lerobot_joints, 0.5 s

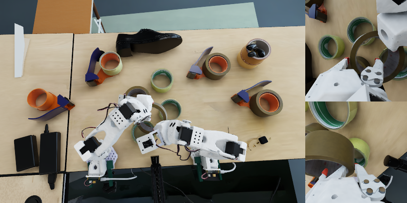R joints -76 -37 24 73 133, 56 -14 102, 14 40 -91, -91 -32 -28, 8. L joints 51 -6 -18 85 -138, 139 3 140, 27 -37 -89, -91 18 -36, 47. Camera 6 14 696, 26 -3 -96, -5 -100 2
{"right_j1.pos": -76.0, "right_j2.pos": -37.1, "right_j3.pos": 24.3, "right_j4.pos": 73.1, "right_j5.pos": 133.2, "right_grip.pos": 7, "left_j1.pos": 51.3, "left_j2.pos": -5.7, "left_j3.pos": -18.1, "left_j4.pos": 85.3, "left_j5.pos": -138.1, "left_grip.pos": 41}

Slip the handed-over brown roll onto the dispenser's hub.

{"right_j1.pos": -75.1, "right_j2.pos": -37.6, "right_j3.pos": 22.9, "right_j4.pos": 71.4, "right_j5.pos": 131.2, "right_grip.pos": 0, "left_j1.pos": 49.1, "left_j2.pos": -19.8, "left_j3.pos": -19.5, "left_j4.pos": 89.1, "left_j5.pos": -136.2, "left_grip.pos": 59}
